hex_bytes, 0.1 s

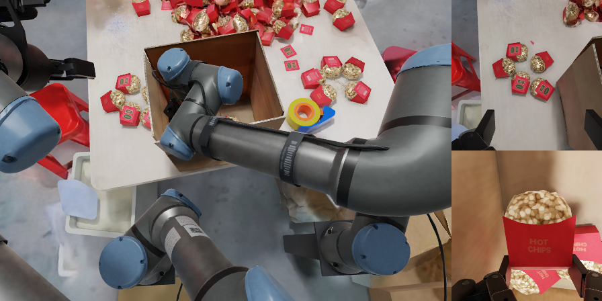R -38 770 330, 28 95 -15, -15 20 97, 59. L -325 444 317, -2 87 49, 100 -1 7, 87. Camera 879, -1 94 33, 100 1 0

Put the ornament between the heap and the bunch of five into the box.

7F180F7D58018127F6811800800800800800800019
